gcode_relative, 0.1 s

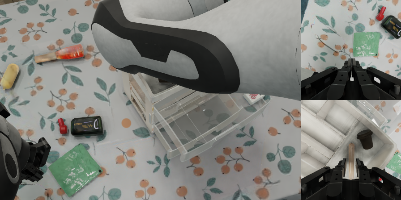R 500 -63 220, 1 0 -100, -79 62 -1, 20. L 339 215 145, -7 -11 -99, 41 -91 7, 1. Camera 118 39 876, 39 -11 -91, -26 -97 0

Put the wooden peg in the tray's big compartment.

T1 G91 G1 X0.0 Y0.5 Z-0.4 A0.0 B0.0 C0.0 S27.0
T2 G91 G1 X0.0 Y0.0 Z0.0 A0.0 B0.0 C0.0 S0.0
